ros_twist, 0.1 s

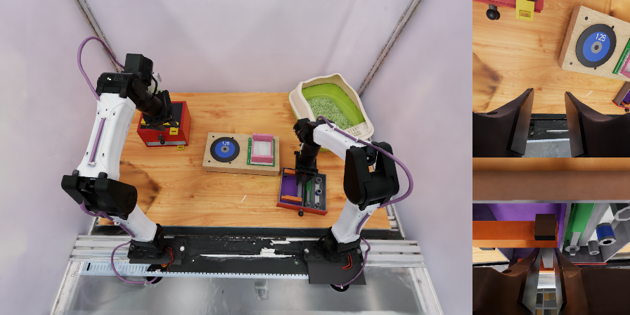R 244 -218 54, -18 2 -98, -18 -98 1, 14. L 347 254 272, 43 -11 -90, 18 -96 20, 39. Camera -115 11 854, 50 2 -86, 2 -100 -2

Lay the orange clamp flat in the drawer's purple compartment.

right_twist: {linear: {x: -0.003, y: 0.004, z: -0.003}, angular: {x: 0.00, y: 0.00, z: 0.00}}
right_gripper: {position: 0.000}
left_twist: {linear: {x: 0.000, y: 0.000, z: 0.000}, angular: {x: 0.00, y: 0.00, z: 0.00}}
left_gripper: {position: 0.040}
